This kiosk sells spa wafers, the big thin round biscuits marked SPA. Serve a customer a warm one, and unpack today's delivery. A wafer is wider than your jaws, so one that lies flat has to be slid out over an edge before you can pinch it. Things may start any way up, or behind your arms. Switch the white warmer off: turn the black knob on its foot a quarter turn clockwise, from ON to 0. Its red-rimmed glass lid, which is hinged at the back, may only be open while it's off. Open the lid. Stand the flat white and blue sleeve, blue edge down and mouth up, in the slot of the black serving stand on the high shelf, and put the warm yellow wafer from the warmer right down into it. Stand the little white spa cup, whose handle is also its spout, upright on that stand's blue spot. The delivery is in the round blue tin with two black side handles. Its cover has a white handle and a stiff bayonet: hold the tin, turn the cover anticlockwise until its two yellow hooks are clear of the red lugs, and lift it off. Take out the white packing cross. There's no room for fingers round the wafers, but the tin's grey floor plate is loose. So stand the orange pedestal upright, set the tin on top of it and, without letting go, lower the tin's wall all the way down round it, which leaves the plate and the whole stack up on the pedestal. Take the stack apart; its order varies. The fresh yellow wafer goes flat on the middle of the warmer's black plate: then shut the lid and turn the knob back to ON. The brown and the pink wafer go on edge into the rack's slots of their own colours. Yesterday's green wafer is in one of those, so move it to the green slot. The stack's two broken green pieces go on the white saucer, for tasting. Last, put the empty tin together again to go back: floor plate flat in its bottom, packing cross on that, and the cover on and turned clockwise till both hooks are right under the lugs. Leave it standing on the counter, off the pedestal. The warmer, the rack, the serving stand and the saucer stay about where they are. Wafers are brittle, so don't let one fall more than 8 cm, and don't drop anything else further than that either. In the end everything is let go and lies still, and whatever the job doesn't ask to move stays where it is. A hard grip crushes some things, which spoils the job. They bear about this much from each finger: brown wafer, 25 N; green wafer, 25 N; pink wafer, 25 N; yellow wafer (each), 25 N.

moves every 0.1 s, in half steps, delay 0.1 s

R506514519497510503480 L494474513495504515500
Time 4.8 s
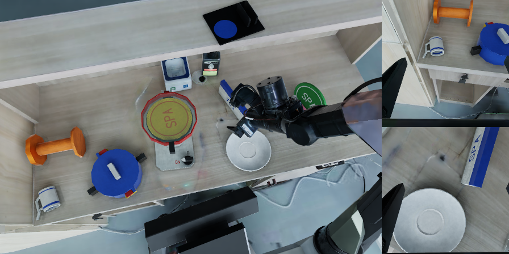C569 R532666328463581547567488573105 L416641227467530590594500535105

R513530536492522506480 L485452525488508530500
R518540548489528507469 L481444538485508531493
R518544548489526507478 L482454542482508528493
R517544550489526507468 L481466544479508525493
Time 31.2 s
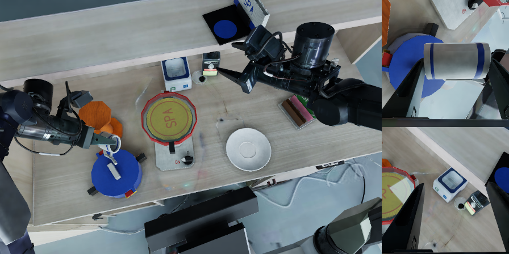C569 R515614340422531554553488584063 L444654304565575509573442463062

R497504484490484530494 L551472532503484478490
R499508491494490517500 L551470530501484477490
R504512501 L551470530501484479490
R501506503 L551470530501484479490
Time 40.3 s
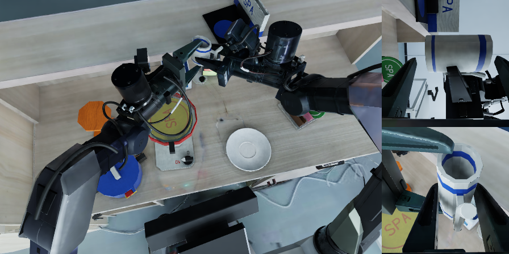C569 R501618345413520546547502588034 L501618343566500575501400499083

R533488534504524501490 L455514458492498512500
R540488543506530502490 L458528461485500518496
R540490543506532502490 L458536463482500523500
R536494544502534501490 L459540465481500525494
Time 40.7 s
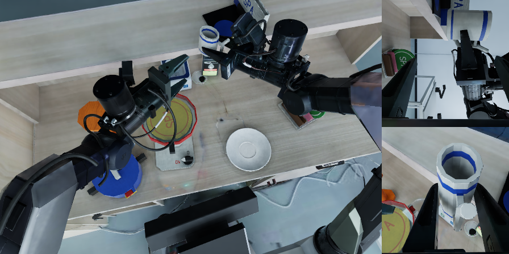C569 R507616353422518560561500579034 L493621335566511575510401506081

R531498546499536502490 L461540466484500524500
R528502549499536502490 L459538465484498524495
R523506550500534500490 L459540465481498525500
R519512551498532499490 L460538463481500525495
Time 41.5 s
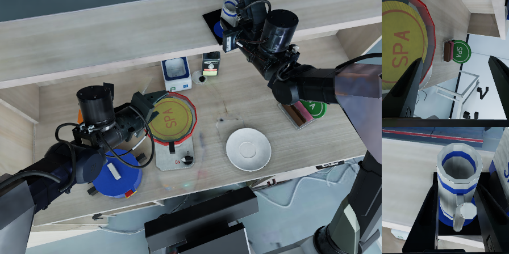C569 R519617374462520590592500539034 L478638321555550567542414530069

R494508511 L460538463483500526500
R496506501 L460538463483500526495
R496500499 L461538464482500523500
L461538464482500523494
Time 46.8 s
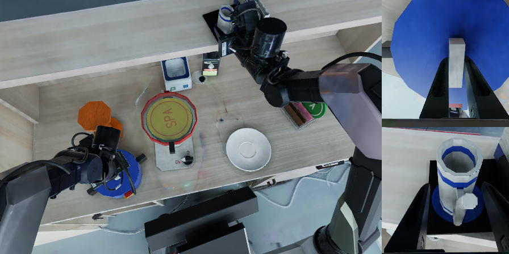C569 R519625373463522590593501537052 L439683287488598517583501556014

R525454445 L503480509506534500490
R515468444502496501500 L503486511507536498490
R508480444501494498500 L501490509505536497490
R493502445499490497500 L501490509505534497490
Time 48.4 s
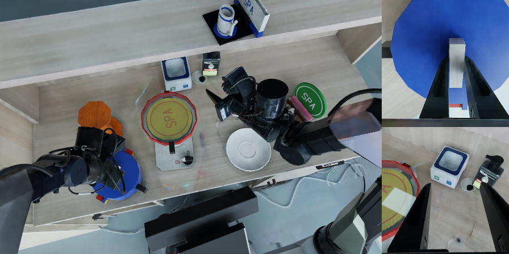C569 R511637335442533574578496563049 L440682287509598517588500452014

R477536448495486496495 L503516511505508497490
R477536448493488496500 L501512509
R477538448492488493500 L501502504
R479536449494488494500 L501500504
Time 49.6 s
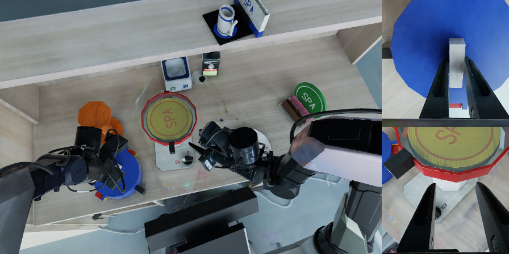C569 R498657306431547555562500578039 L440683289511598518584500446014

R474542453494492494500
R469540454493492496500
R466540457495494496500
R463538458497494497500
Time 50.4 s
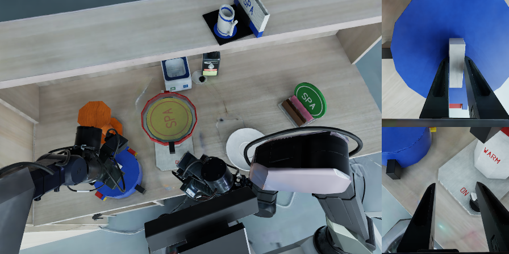C569 R486671290429553547556502583039 L440683289511598519584501446014

R455538466499498497500
R455538466
R454538468
R456538468501498498500
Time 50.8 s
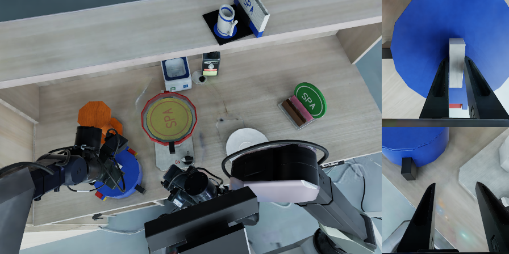C569 R478678284429554546556502583039 L440683289511598519584501446014

R456540468
R471526480
R475524481
R472522482
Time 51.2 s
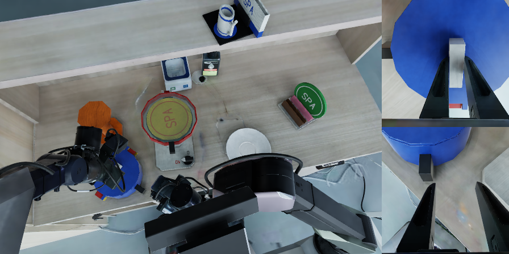C569 R471684279430554546555502583039 L440683289511598519584501446014

R472522478502498501500
R484514486
R486512491
R484508492
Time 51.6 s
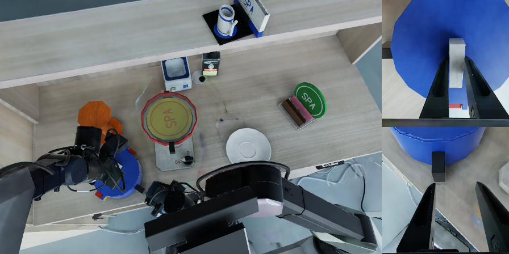C569 R467687276429554545555501584039 L440683289511598519584501446014

R482508490
R487510489
R486508491
R486508491
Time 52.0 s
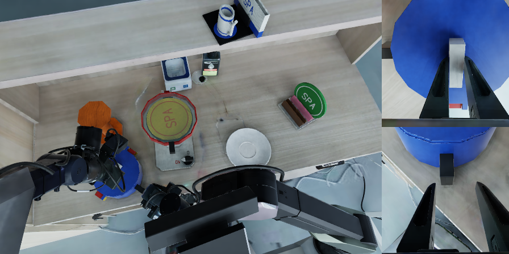C569 R465689275429554546555501584039 L440683289511598519584501446014

R486508491501498498500
R492506493
R495502496
R496498499
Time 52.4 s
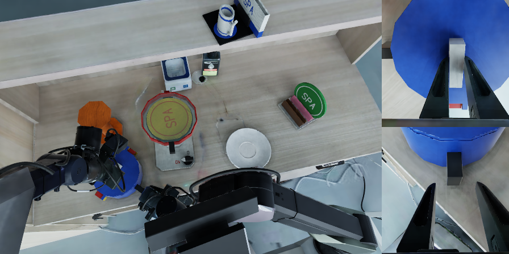C569 R463690274429554545554501584039 L440683289511598519584501446014

R496498499
R496498499
R496498499
hold
hold
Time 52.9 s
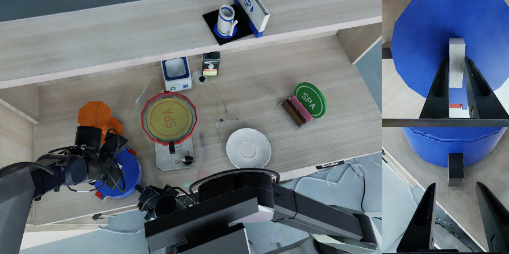C569 R463690273429554545554501584039 L440683289511598519584501446014

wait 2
R486508510500500500493
R474518521500498500493
R468524525
R471528528
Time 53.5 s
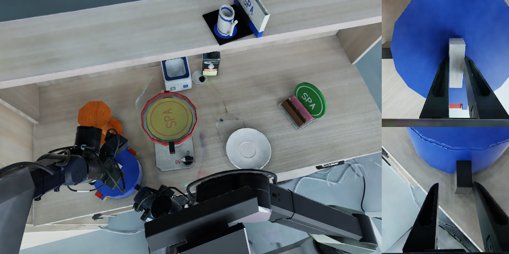C569 R459691274428554544552501585033 L440683289511598519584501446014

R484520518500502500483
R495510509500500500483
R499504502500500500491
hold
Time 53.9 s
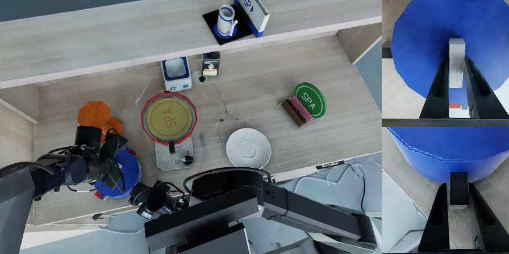C569 R456694277429554545553500585017 L440683289511598519584501446014

hold
hold
hold
R500500500498500499484
R500500500498500499484
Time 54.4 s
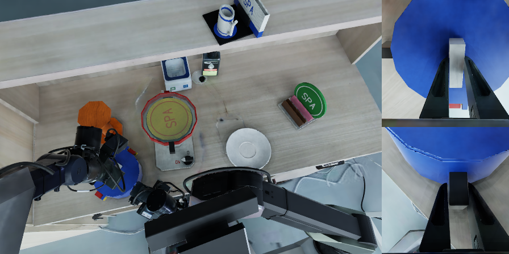C569 R456695277429554545553500585016 L440683289511598519584501446014

R500500500500500500485
R500500500500498500485
R500500500500498500485
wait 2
L500500500500486500490
L500500500500472500490
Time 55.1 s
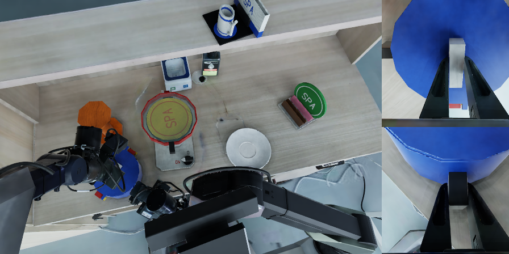C569 R456695278429554545553500585016 L440683289511598519585501447014

L500500500500466500490
L498500499500466500490
L501500498500466500490
L503500499499466502490
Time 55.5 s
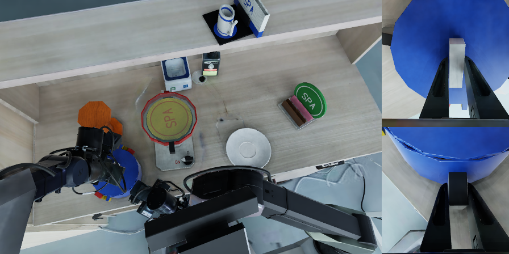C569 R456695278428554544553500585016 L440683289507598521595500469014

L501500498499466502490
L501500496500468500490
L501500496500482500490
hold
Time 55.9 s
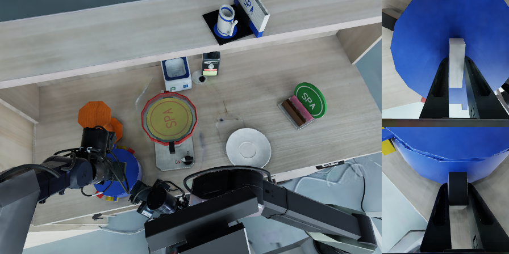C569 R456695278428554544553500585016 L440683289501598522600500492014

L496470499
L489442501
L491448503
L472468508499502502490
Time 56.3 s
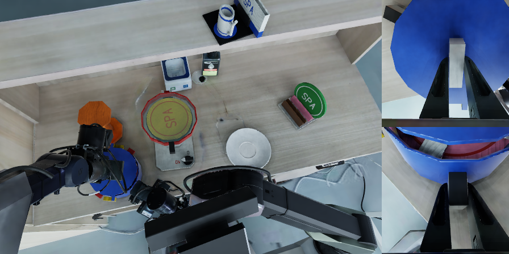C569 R456695278428554544553500585016 L439678290501597523600500493014

L451488502494502504490
L435492506
L436492508
L438496509499496497490
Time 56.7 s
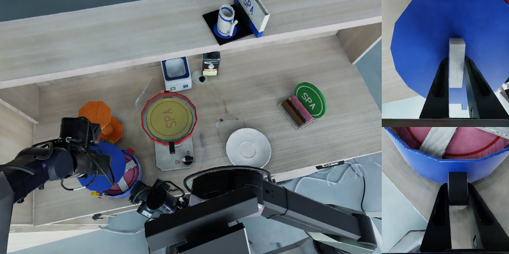C569 R456695278428554544553500585016 L430674292500598522600502491014

L437502511500494494490
L435508510501492492490
L437512511501490492490
L438514515500490494490
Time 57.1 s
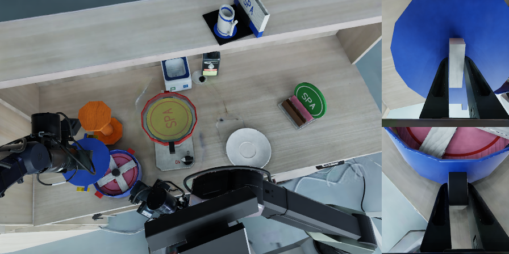C569 R456695278428554544553500585016 L419675295504597524600497495014

L440514516501494496490
L444518517
L445522520
L448524523497500501490
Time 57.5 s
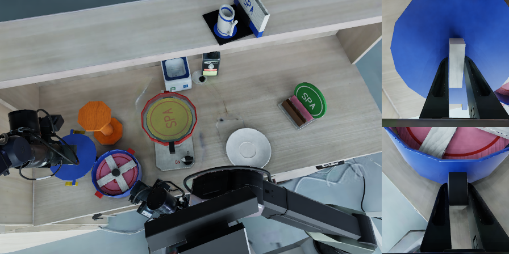C569 R456695278428554544553500585016 L408678300505596526600495498014

L448526523495502503490
L452526524494504504490
L451526528496504507490
L453530526496506507490
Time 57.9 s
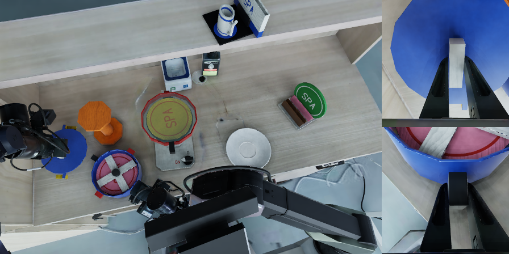C569 R456695278428554544553500585016 L398682305503597525600498496014

L454532525496504505490
L468542513
L482554502497500501490
L495538496496502501514
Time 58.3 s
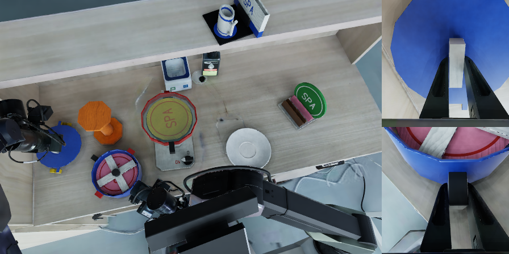C569 R456695278428554544553500585016 L390689310501597524600501494014

L501516492496502501505
L500500494
L500498494
L500500494
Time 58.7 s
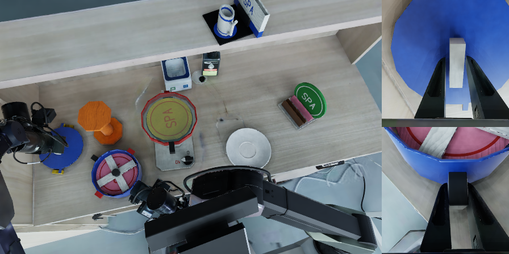C569 R456695278428554544553500585016 L390693310501597523600501493019

L500500494
L499500496
L501500496498500499517
L499500497498500499517
L501500498500500500509
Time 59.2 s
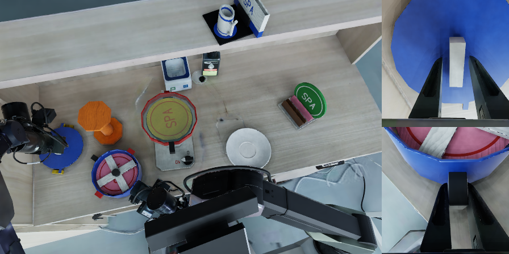C569 R456695278428554544553500585016 L390693310501597522600501492030

hold
hold
hold
hold
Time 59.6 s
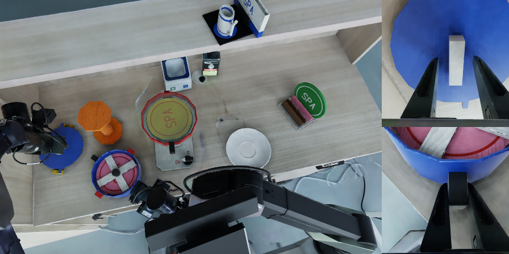C569 R456695278428554544553500585016 L390693310501597522600501492035

hold
L500472494
L503442486
L501446490
L521470488500498500500
L546492477494496498500
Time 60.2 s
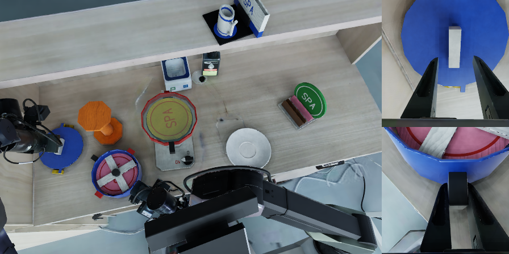C569 R456695278428554544553500585016 L390684308500597524600502493035

L562496472492498497500
L566490480496500499500
L561488481
L561490476496498499500
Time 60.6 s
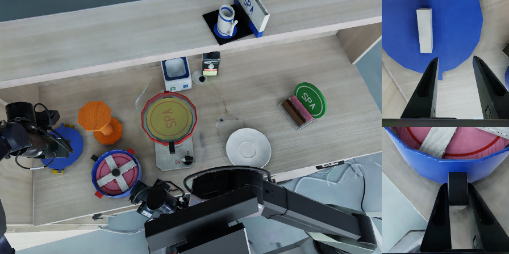C569 R456695278428554544553500585016 L400683303500598520600501496035

L561490474
L563490477496498501500
L562490479
L564490479496500499500
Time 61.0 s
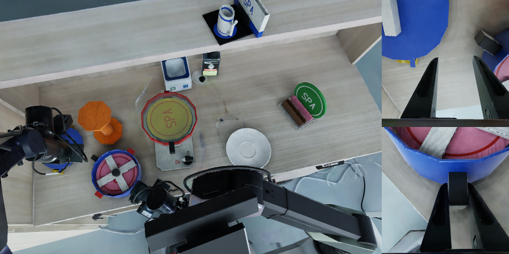C569 R456695278428554544553500585016 L411681299499599517600501499035

L561490476496498499505
L561490476496498499505
L561490476496498499500
L561490476496498499500
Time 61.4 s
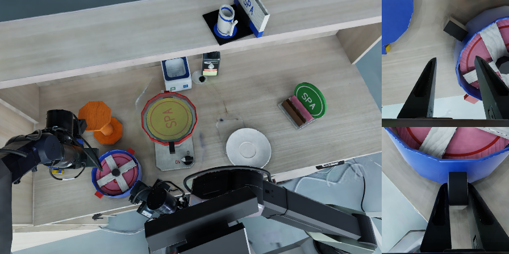C569 R456695278428554544553500585016 L422680294499599515600501501039

L539494484
L536496487
L535496484496498501500
L539494484
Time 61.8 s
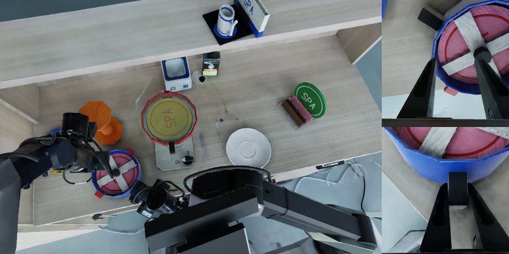C569 R456695278428554544553500585016 L430679292499599513600501503039

L527496490
L520496492
L518496491
L522496491
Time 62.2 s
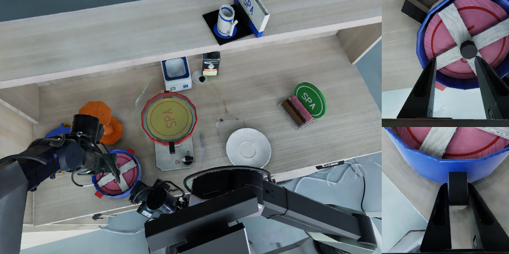C569 R456695278428554544553500585016 L435678290499599512600501503039

L520496492498498499500
L518498491
L517498493
L519498494
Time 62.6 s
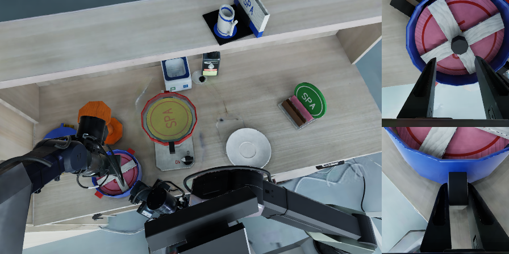C569 R456695278428554544553500585016 L438677289499599512600500504039

L513498494
L508498494
L503498497
L503500497
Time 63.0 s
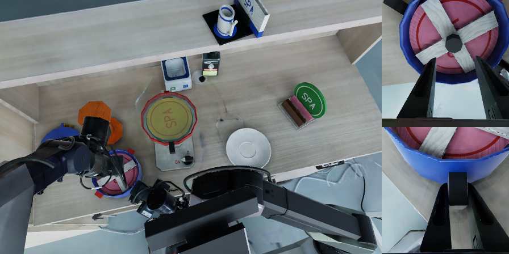C569 R456695278428554544553500585016 L440677288499599511600500504039

L503500497
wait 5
L500514500498514499500
L498528499498526499500
L497540497498530499500
L495544496500530500500
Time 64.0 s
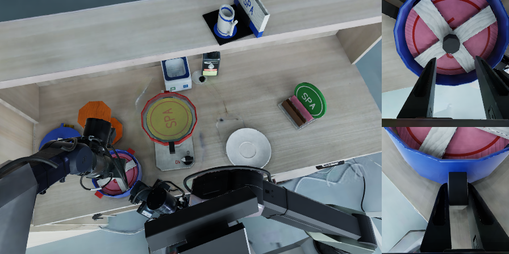C569 R456695278428554544553500585016 L440680288501599511600500491039

L496546499500520500500
L497548501500508500500
L497532501498502499485
L496514501498502499485
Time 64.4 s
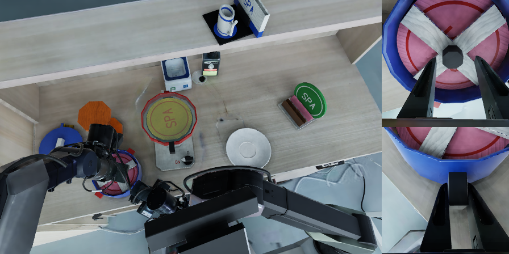C569 R456695278428554544553500585016 L440688287502599511598501479036

L497502503500502500491
L497500503
hold
hold
